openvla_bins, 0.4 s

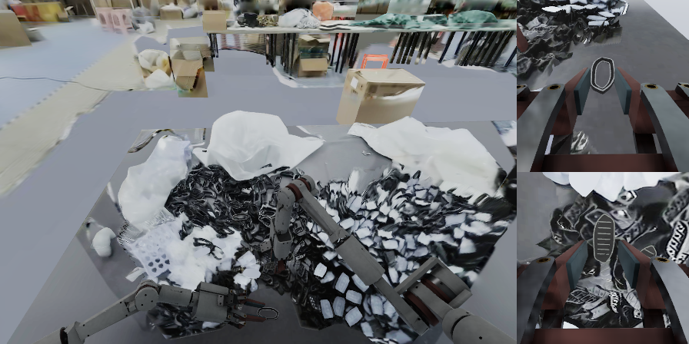R 57 300 801, -3 76 65, -20 -64 74, 37. L 3 402 706, 88 36 33, 2 65 -76, 29. Base. Camera 785, 1 -76 -65

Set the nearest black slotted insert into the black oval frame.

129 128 127 128 128 128 86 128 128 128 128 128 128 76 128 128 128
